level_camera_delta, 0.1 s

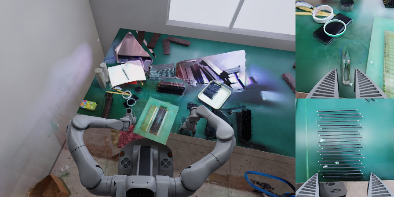R 322 1399 587, 0 100 0, 97 0 -24, 108. L -143 1377 721, 7 82 57, 99 0 -12, 40. Camera 1420, 0 83 56, 100 0 0

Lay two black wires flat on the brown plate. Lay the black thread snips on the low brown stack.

R499503502500500500501 L501504508500499500499
